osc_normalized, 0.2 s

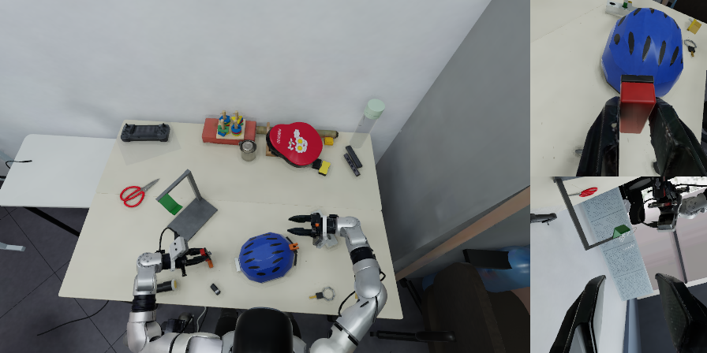R 354 -59 225, 3 98 -21, -95 10 31, 39. L 261 215 140, 33 -87 -35, -88 -42 22, 20. Camera 46 19 1061, 49 2 -87, 7 -100 2

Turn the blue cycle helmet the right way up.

[-0.041, -0.057, -0.079, -0.177, -0.094, 0.126, 0.03, -0.095, -0.081, -0.048, 0.171, -0.090, 0.077, 0.85]
